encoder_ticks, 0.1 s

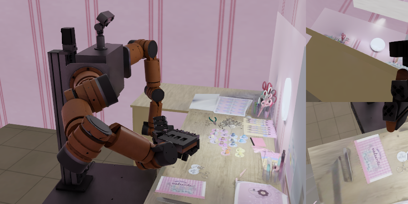R joints 112 -12 32 97 -138 -39 27, 470 -368 126, -17 15 -97, -89 -44 9, 50, tips -96 -74 149, -103 -125 153, -80 -143 150, -37 -90 43, -19 -109 34. L joints -97 -96 -143 -11 -61 -116 106, 437 126 13, 99 -11 0, -4 -38 92, 0, tips -101 87 135, -84 95 133, -44 81 110, -37 91 42, -18 109 34. Torso joints 446. Base. Camera 581 -1640 856, -15 93 -34, 99 16 0
3326,1915,2410,3147,476,1605,2359,50,-96,-74,149,-103,-125,153,-80,-143,150,-37,-90,43,-19,-109,34,941,960,418,1919,1355,729,3251,0,-101,87,135,-84,95,133,-44,81,110,-37,91,42,-18,109,34,446,0,0,2048

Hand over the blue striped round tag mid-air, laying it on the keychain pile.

3330,1911,2411,3153,478,1618,2356,50,-95,-74,149,-104,-125,153,-80,-144,150,-37,-90,43,-19,-109,34,925,978,441,1870,1340,736,3277,0,-101,87,135,-85,96,133,-44,81,110,-37,91,42,-18,109,35,446,0,0,2048
